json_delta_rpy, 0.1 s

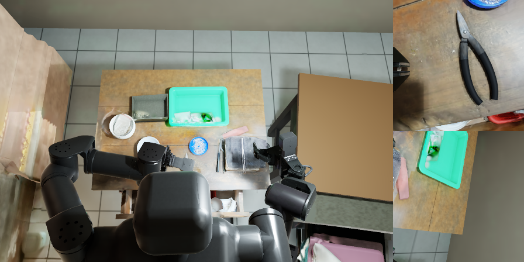R 354 -320 203, 77 24 -59, 27 -96 -3, 107. L 286 77 43, 1 -1 -100, -96 26 -1, 4. Camera 57 -42 1259, 30 -1 -95, -1 -100 1

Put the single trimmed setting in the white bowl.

{"left": {"position": {"x": 6.8, "y": 5.9, "z": 3.6}, "rotation": {"roll": 0.0, "pitch": 0.2, "yaw": -0.1}, "grip": 0.00}}
